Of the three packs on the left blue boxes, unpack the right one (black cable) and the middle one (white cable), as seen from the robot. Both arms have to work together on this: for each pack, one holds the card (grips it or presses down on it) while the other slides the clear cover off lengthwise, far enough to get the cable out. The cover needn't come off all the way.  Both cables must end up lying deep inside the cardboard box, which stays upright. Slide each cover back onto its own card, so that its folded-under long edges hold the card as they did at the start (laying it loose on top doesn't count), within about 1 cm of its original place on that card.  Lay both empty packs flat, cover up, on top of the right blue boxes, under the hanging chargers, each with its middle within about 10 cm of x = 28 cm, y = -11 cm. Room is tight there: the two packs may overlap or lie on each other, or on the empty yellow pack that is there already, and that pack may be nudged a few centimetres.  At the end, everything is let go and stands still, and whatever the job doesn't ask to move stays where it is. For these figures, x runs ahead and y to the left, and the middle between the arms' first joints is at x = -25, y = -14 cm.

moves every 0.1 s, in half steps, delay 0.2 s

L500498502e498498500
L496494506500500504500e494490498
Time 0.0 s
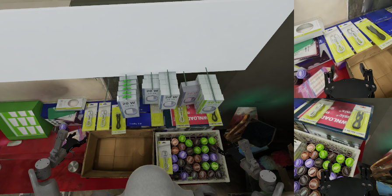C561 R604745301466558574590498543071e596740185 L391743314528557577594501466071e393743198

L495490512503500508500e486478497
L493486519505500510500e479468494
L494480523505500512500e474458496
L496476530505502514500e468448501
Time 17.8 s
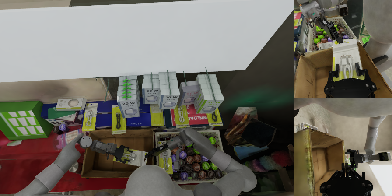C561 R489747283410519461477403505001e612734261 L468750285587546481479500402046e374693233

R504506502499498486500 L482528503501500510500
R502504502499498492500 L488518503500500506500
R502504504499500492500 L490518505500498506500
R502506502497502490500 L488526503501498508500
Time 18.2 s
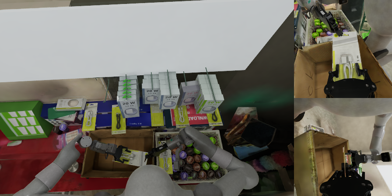C561 R490748283412526460468405507001e612731264 L465755286584551482479500402046e374693233

R504506502499500488500 L486530503501500508500
R504506502499500488500 L486528503501500508500
R504506502499500488500 L486528503503500508500
R502504502499500490500 L490522503
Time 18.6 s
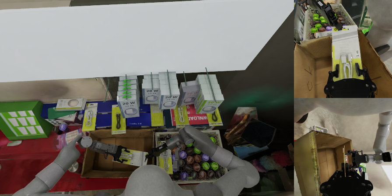C561 R490750283414532460462408508001e612729265 L463759286581555482479500402046e374693234

R502504502499500492500 L492524503500498504500
R502506502499500490500 L490528503500498506500
R502506500499500490500 L488530503501500508500e503490512
R502504502499500490500 L488530503501500508500e503488514
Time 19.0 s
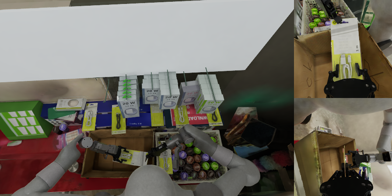C561 R491751283416537459456411510001e612727267 L461764287579559483479501402046e374693235

R502504502497500490500 L488528503501500508500
R502502502499500492500 L490522503
R502504502499500492500 L490522503500500504500
R502504500499500492500 L488528503500500506500
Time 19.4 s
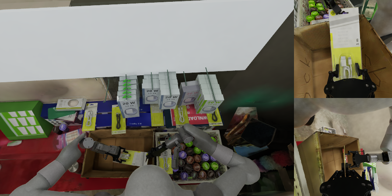C561 R491752283419542459450414511001e612725268 L459769288576563484479500402046e375691237

R502506500499498492500 L488530503500498506500
R502506500499498492500 L488530501500498506500
R502506502499500492500 L488530501500500506500
R502502504 L492520503
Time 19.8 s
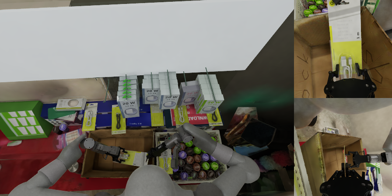C561 R492753283422546458445417512001e612724270 L457775288574566485479500402046e375691239

R500502502500500496500 L492518501
R500502502500500494500 L490520501500498502500
R500504502 L490524501500498504500
R502502502500500496500 L490522503
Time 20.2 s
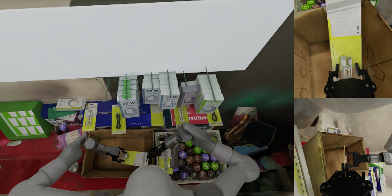C561 R492753283423548458442419512001e611723271 L455779289572568485479501402046e376691241

R502502500 L490518501498500502500e498514502
R500502502498500496500 L490518501e498514500
R500502502498500494500 L494514500500500502500
L496510500
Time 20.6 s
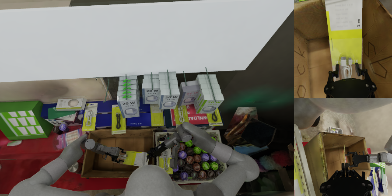C561 R492754283425550457441421512001e611723271 L453782289571569485479500402046e376692242

L496506502
L494508500
R500502502 L492510503
L492510501
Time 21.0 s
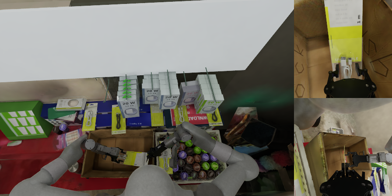C561 R492754283425551457439422513001e611723272 L452784289570570485479500402046e376693242

L494508500
L494508500
L494508500
L494508500
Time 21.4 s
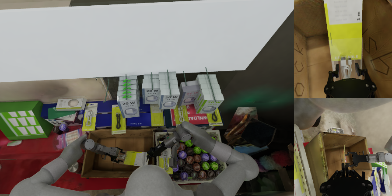C561 R492754283426551457439422513001e610723272 L451785289570570485479500402046e376693243

R500502500 L494506500
R500502500500500498500 L494506500500498502500
R502502498 L496506500
R500500500 L496506500
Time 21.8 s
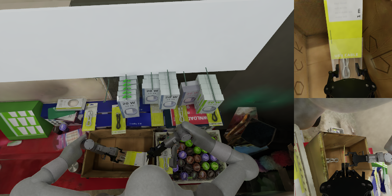C561 R492754283426551457439422513001e610723272 L450787290570570485479500402046e376693243

L494506500
R500500498 L494508500
L494508500
L494508500
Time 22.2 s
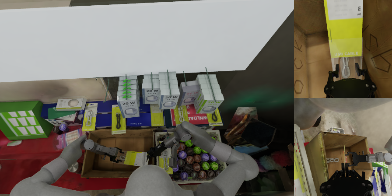C561 R492754283426552457438422513001e610723272 L450787290570570486479501402046e376693243

L496506500
hold
hold
hold
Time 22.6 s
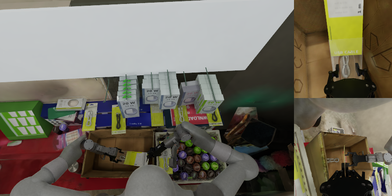C561 R492754283426552457438423513001e610723272 L449788290570570486480500402046e376693244

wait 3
L520482494
L541466491
L565444489
L575434488
L577430486
L573432486
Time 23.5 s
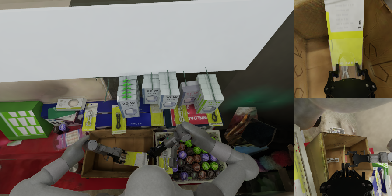C561 R492754283426552457438423513001e610723272 L457782288569571485480499402046e376692242

L561444489
L550454492
L532470495
L522478496
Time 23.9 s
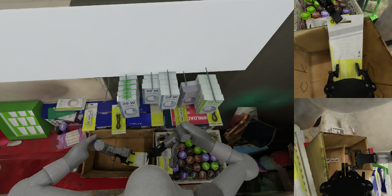C561 R492754283426552457438423513001e610723272 L470771285569571486480499402046e376690242

L512488499e498510500
L506494502e498510500
hold
hold
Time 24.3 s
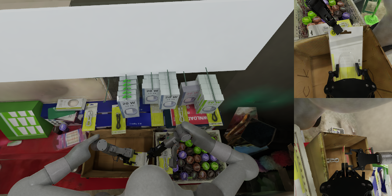C561 R492754283426552457438423513001e610723272 L474767284569571486480500402046e377689244

hold
R500486502503500514500 L494472500500500496500
R500472502506500528500 L490448503498500494500
R502468500507502534500 L488436505499500492500
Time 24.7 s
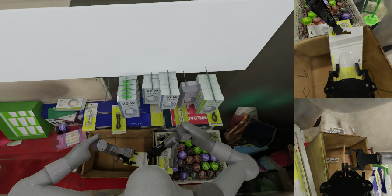C561 R492754283425551457440421512001e611723272 L474767284570570485479500402046e376689243

R502470498505502534500 L490436505499500492500
R502470498505502534500 L492436503499500490500
R500470500505500534500 L494436502499500492500
R500470500505500534500 L496436502499500492500
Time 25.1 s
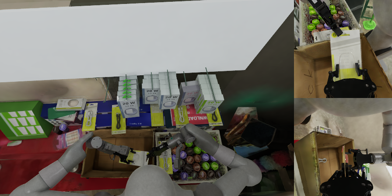C561 R492747283415534460460409507001e613726266 L472755285573566484479499402046e375690237

R500470500505500536500 L498436502501500492500
R500482498500500520500 L500460500
R498496498496502506500 L500486500
hold
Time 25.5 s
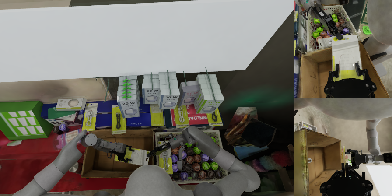C561 R492741283410516460481402503001e614731261 L471743285577562484480500402046e374691233

hold
hold
hold
L500496500500502500525
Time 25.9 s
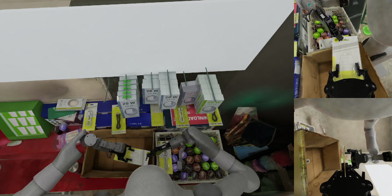C561 R492740283409515461483402503001e614732260 L471742285577562484480500402046e374691233

L500494500500500500525
L498482500500500500518
L496470498
L473462516502484496500
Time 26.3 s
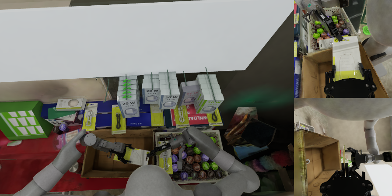C561 R492740283409514461483402504001e614732260 L471741285577562484479500402067e374692232

L450460532502466494500
L441458535503460492500
L442456533505460492500
L445456535503460492500
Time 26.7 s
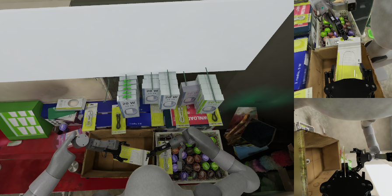C561 R492740283409514461483402504001e614732260 L464734289580560495494500400069e373698224

L445456535503460492500
L442458533504460494500
L440458533504460494500
L441458535505460492500
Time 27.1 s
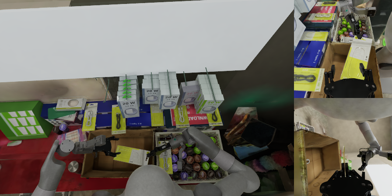C561 R492740283409514461483402504001e614732260 L453726295581556520523501403069e375711211

L441458535505460492500
L440458533504460494500
L442458533504460494500
L442458533504460494500
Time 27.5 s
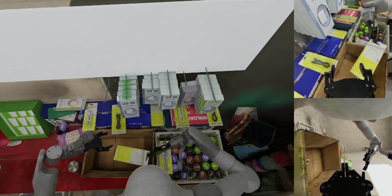C561 R492740283409514461483402504001e614732260 L442719302575552541547501412069e378719205

L442458531504462494500e505504488
L465472519504478496500e501496490
L488496505500494500500
hold
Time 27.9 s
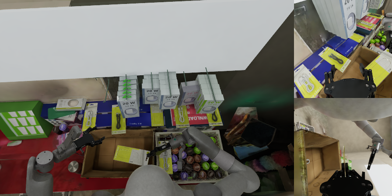C561 R492740283409514461483402504001e614732260 L430710308563547562570500428069e380722203

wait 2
R498498502e500500502
R493498507498504500500e500498502
R485496515496510500500e500496504
R478496520496514498500e500494504
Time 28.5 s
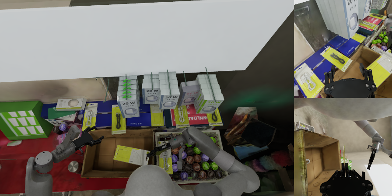C561 R491740284409514462483402504001e614732260 L429710309561547563572500430069e380722202

R472496526496518498500e500492506
R469494533494522498500e503490508
R467496541494526496500e503488508
R468496547496530498500e503486508
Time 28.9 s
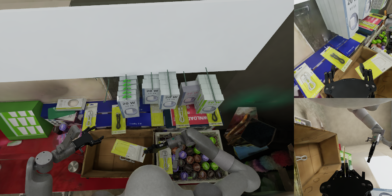C561 R486740289405513473483402510001e614731261 L429710309561547563572500430069e380722202

R470496551496532498500e503484508
R474500554496534498500e503484508
R481498558498536498500e503484508
R489500559500538498500e503484508
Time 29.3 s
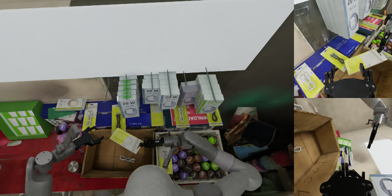C561 R480739300401514495485403518001e614729262 L429710309561547563572500430069e380722202

R497498560502538498500e503482508
R505500560502538498500e503482508
R513498557504536498500e503484508
R520498555504536498500e502484506
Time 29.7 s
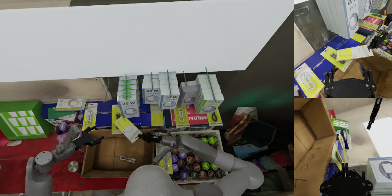C561 R478740312403515520489403522001e615726263 L429710309561547563572500430069e380722202

R526496550506536498500e502484506
R528494544506532498500e502486506
R529492538506528498500e502486506
R531494534506526498500e502488504
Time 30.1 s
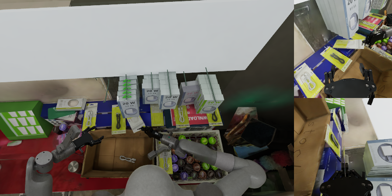C561 R483739325414516549495402522001e616723264 L429710309561547563572500430069e380722202

R530494526506522498500e502490502
R526494520506518498500e502492502
R519494514504514498500e500494502
R511496507502508498500e500496502
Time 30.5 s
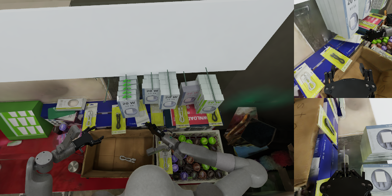C561 R490738332425515565497402518001e616721265 L429710309561547563572500430069e380722202

Re500496502
hold
hold
hold
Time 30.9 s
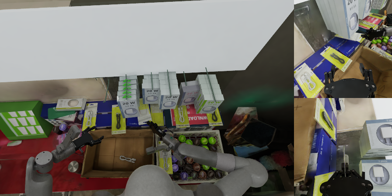C561 R492738334429514569497402517001e616720265 L429710309561547563572500430069e380722202

hold
R500524502500504500500e492512505
R500568502500514500500e481538510
R498586498498516500500e475548510
R493558491496506500500e484530505
